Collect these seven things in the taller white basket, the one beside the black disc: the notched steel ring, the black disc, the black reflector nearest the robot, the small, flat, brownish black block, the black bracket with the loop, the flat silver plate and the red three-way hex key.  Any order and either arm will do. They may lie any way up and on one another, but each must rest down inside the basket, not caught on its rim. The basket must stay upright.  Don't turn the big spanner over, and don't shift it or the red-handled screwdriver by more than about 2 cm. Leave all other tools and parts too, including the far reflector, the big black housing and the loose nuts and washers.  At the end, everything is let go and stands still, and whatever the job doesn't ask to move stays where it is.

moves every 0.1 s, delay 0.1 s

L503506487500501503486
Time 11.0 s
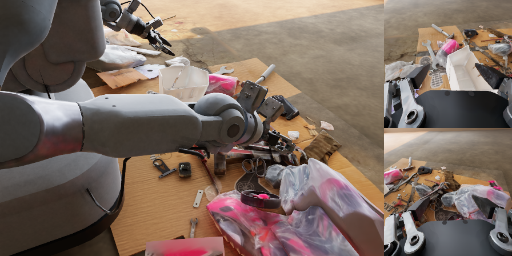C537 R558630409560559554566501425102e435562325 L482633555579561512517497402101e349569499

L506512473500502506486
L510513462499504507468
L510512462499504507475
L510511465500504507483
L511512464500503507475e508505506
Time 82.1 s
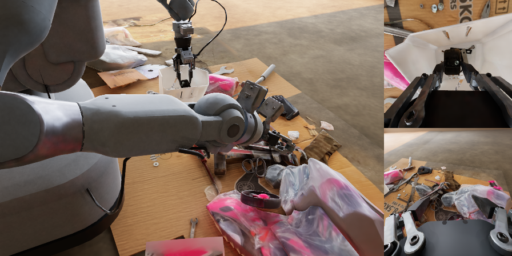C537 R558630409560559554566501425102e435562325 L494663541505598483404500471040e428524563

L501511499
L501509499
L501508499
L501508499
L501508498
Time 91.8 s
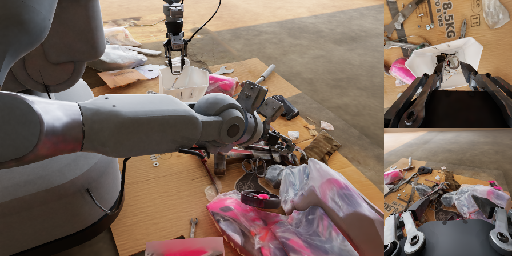C537 R558630409560559554566501425102e435562325 L487647533504599484402500480037e415519567

L501531499
L500527500e506519494
L498524500e504518494
L500516498
L502512499
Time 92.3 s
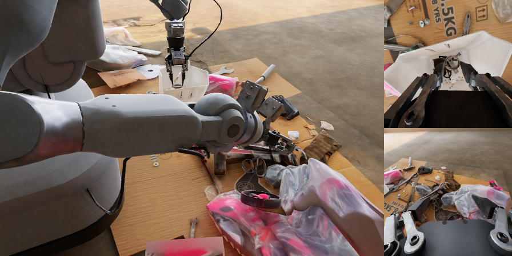C537 R558630409560559554566501425102e435562325 L486659532503598483402499481037e419526565

L502510499
L501510499
L501508500
L501508499
L501508499
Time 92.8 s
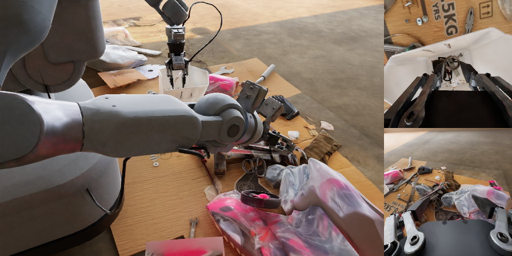C537 R558630409560559554566501425102e435562325 L487664532503598483402500481037e421529564

L501508499
L501506499
L500503500
hold
hold
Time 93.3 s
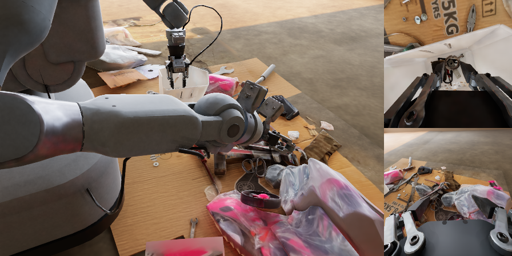C537 R558630409560559554566501425102e435562325 L487666532503598483402500481037e422530563

hold
L500501500500500500514
L500501500500500500513
L500500499500500500511
hold
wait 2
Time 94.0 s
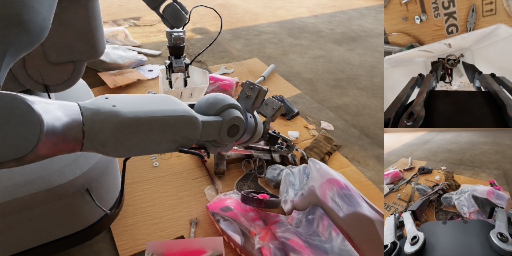C537 R558630409560559554566501425102e435562325 L487666532503598483402500481049e421529564

hold
L500485501
L500470503
L501452506498497499500
L502443506495494497500
L491447513493491495515
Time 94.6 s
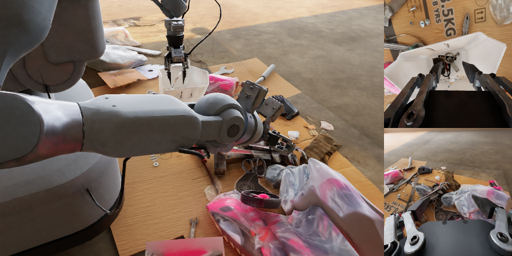C537 R558630409560559554566501425102e435562325 L486651533504598480403499477049e413523566

L478455519492490495515
L469479522492490496533e445487502
L472496520493492496525e457495498
L469506519494492498517
L479504515497495499505
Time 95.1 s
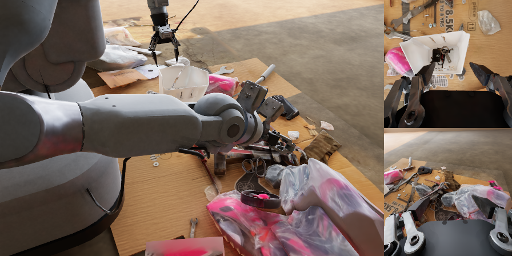C537 R558630409560559554566501425102e435562325 L474641541515594469407503463083e392516568

L482510515497495498505
L481516515495494497500
L470523523495492499500
L479517516497494500500
L482519514497494500500
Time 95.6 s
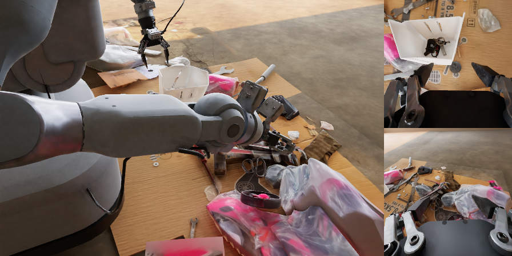C537 R558630409560559554566501425102e435562325 L463648550522591464412503453089e385515567

L483522514495494498500
L475530519495493498500
L481522515497494500500
L484524511497494500500
L489525508495494498500
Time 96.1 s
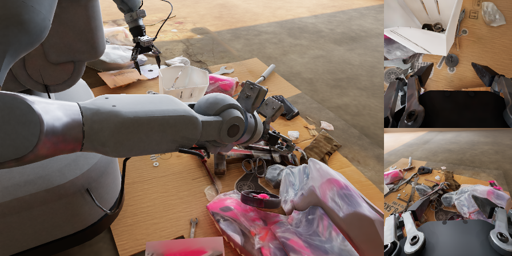C537 R558630409560559554566501425102e435562325 L458658554530586459417503444089e386519566

L483528510496494499500
L484524511497495500500e502519496
L491514507498497500500e500513496
L499511503499498499500
L503510500499498499500
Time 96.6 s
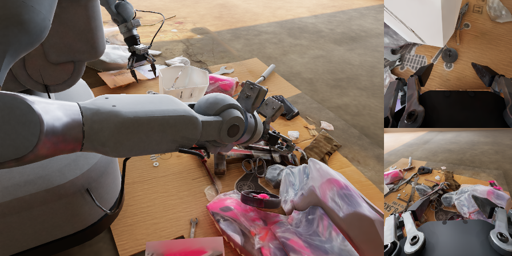C537 R558630409560559554566501425102e435562325 L453668557535583457421501438089e388527565

L502511497498498499500
L501509499499498499500
L501508500499498500500
L502507499499498500500
L502507499499498499500
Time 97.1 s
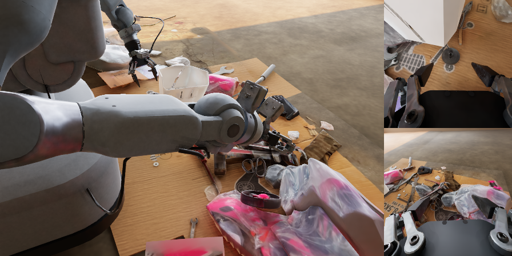C537 R558630409560559554566501425102e435562325 L453672555537582456423500436089e390530564

L501506500
L500504501
hold
hold
hold
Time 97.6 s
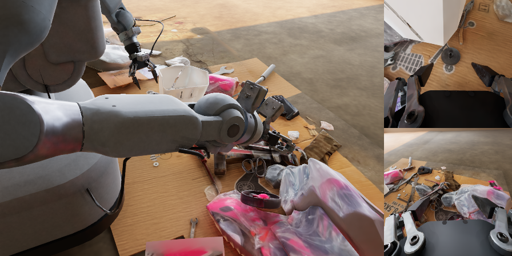C537 R558630409560559554566501425102e435562325 L454674555538581456424500435089e392533563

hold
L506509495
L510517490
L511520486
L508520490
L504513496
L501507498
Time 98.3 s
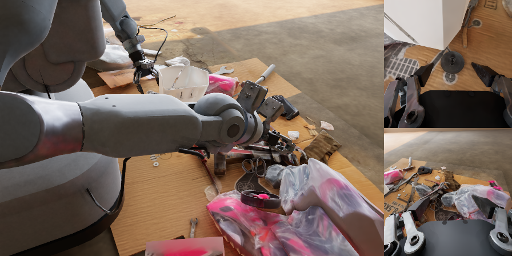C537 R558630409560559554566501425102e435562325 L459682549538581455424500435089e396539562

L499502502500499500460
L499501500499500500460
L499500500500500500460
L498501499500500501460
L498502499500500501460
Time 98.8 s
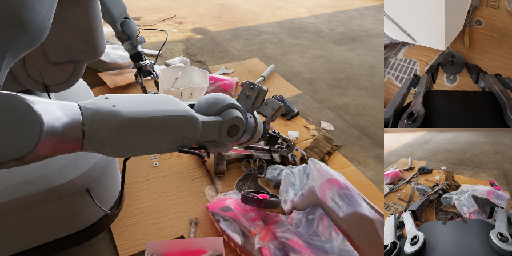C537 R558630409560559554566501425102e435562325 L459682550539581456425500434060e397540561

L498502499500501501460
L498502499500501501460
L493497508
L489493517
L488485524e485491503
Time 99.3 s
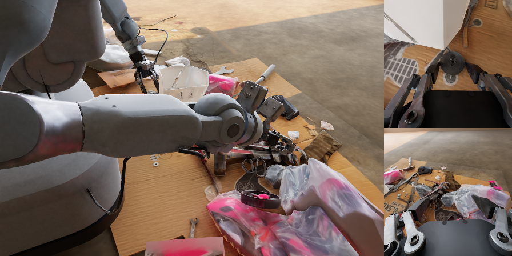C537 R558630409560559554566501425102e435562325 L458681551538581454424499435060e396539561

L490479526e482487504
L496474517
L498471509
L501481502
L503492500
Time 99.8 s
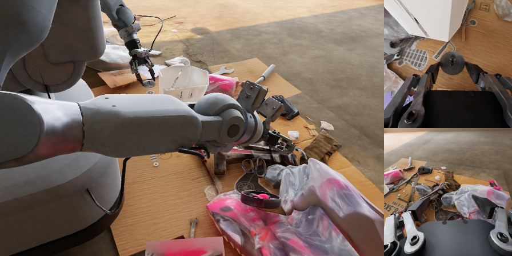C537 R558630409560559554566501425102e435562325 L453670560538581455424499435060e389532564

L502499498
hold
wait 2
L496485505502501501490
L492471510503503502490
L502454507504504502490
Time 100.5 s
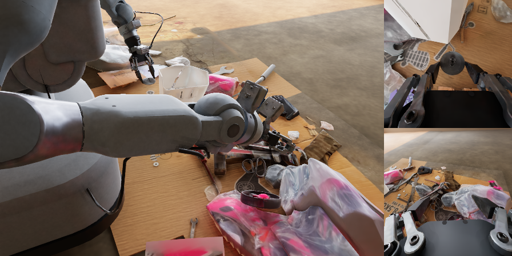C537 R558630409560559554566501425102e435562325 L451665562535583456423499436060e387527565

L514446497505506502490
L533446483505507501490
L541451476505507502490
L542466473504506501490
L539478478503505500490
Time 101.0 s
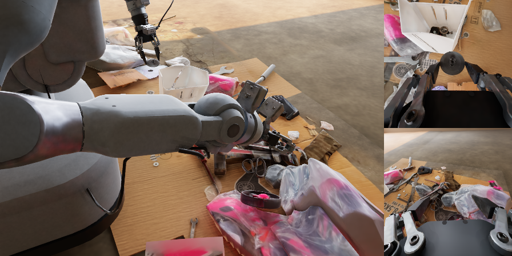C537 R558630409560559554566501425102e435562325 L464643557526589462417500444060e381516566

L533487480503504502490
L524490487502503501490e508509500
L525496487502503500490e512513500
L526504486503503502490
L534505479503504502490
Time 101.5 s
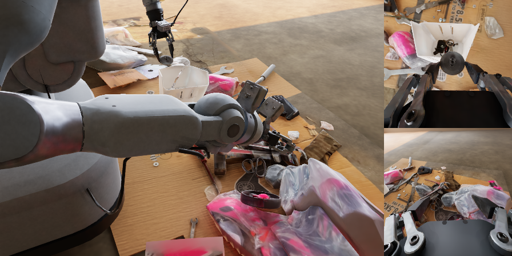C537 R558630409560559554566501425102e435562325 L476641549520592465414500449060e388520567

L525501488502503501490
L518511491502503501490
L516524493504503502490
L519530485503503502490
L510520491502502502490
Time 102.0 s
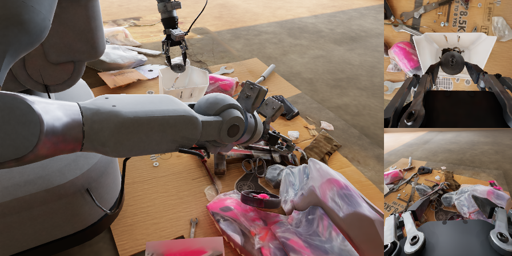C537 R558630409560559554566501425102e435562325 L489648542517594469411501455060e400527566

L503522496
L500526499502501501490
L499528496
L498521497e506515494
L499516499e504513495
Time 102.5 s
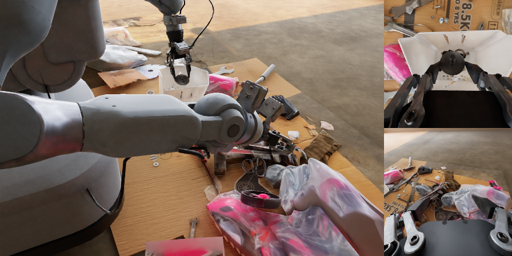C537 R558630409560559554566501425102e435562325 L490657540515594470410501456060e406533564

L500513498
L501512499
L500510500
L499509500
L499509499
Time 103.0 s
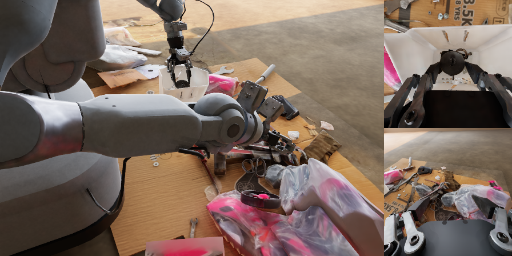C537 R558630409560559554566501425102e435562325 L491663540515594471410500456060e408537562

L499509499
L498509499
L498507500
L498504500
L498502500
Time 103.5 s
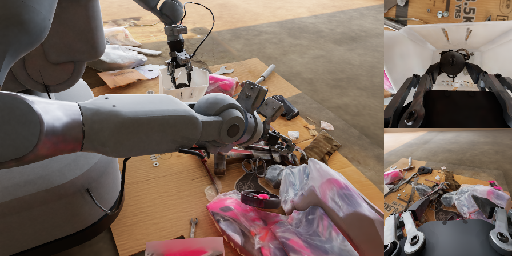C537 R558630409560559554566501425102e435562325 L491666539515594470410500456060e409539562

L498501500
L498502500
L498501500
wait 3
L500500500500500501514
L500500500500500501513
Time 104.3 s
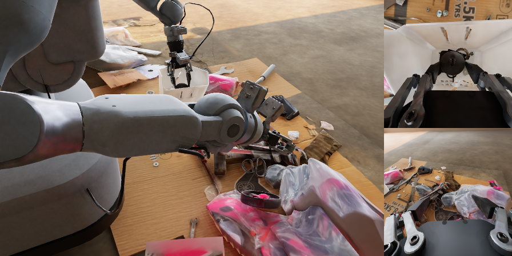C537 R558630409560559554566501425102e435562325 L491666539514594470410500456060e409539562

L501500500500500500511
hold
hold
hold
hold
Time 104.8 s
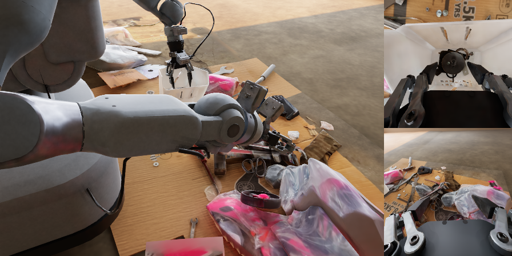C537 R558630409560559554566501425102e435562325 L491666539514594471410500456071e409538562

L499485503
L498469505
L500452508
L501443506
L501439505
L501439505
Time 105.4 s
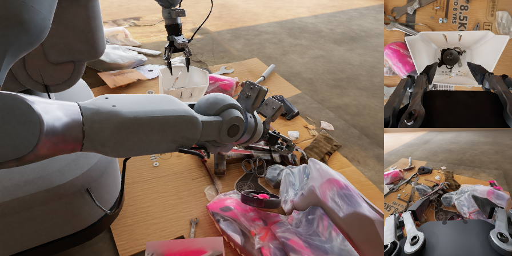C537 R558630409560559554566501425102e435562325 L488648543513595471410499456071e402530566

L501447504
L502454504e483488502
L501475502e490497500
L503491500
L499500498
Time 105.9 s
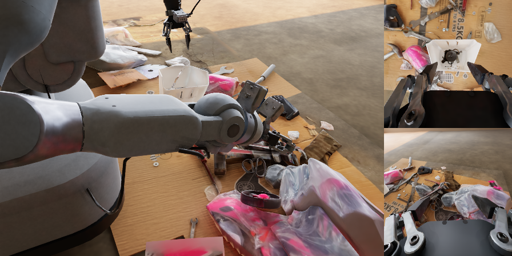C537 R558630409560559554566501425102e435562325 L488628545514594470410500456071e394522567

hold
hold
hold
hold
hold
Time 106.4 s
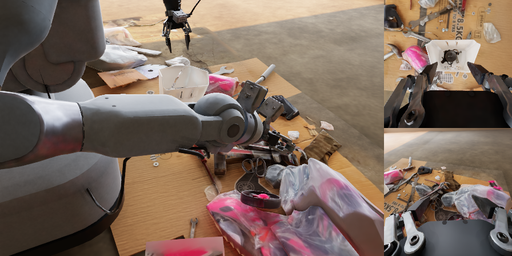C537 R558630409560559554566501425102e435562325 L488627545514594470410500456071e394522567

hold
hold
hold
hold
hold
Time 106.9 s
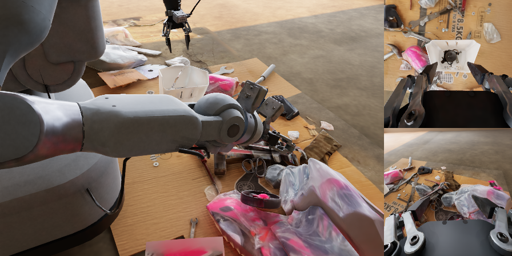C537 R558630409560559554566501425102e435562325 L488627545514594470410500456071e394522567

hold
hold
hold
hold
hold
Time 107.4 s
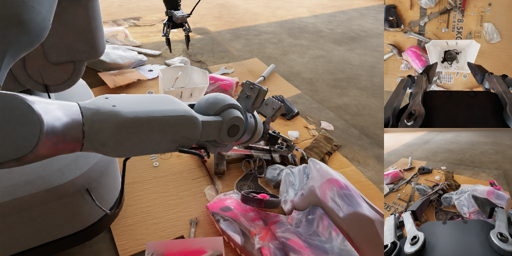C537 R558630409560559554566501425102e435562325 L488627545514594470410500456071e394522567

done
